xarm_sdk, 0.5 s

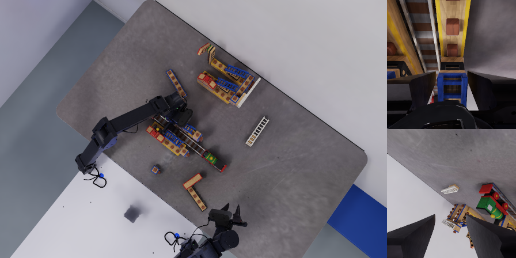R 272 -331 183, 81 12 -57, -47 72 -51, 44. L 425 67 55, 0 -50 -87, 100 0 0, 44. Camera 296 -116 1526, 10 9 -99, 61 -79 -1
right.set_servo_cartesian([271.6, -331.1, 183.1, -138.2, 40.2, -117.1])
right.set_gripper_position(426)
left.set_servo_cartesian([425.0, 67.5, 55.5, -179.8, 30.1, 90.0])
left.set_gripper_position(430)

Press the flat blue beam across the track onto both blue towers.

right.set_servo_cartesian([271.7, -331.0, 183.0, -138.3, 40.2, -117.2])
right.set_gripper_position(425)
left.set_servo_cartesian([426.7, 135.1, 129.3, -185.9, 34.9, 92.7])
left.set_gripper_position(433)
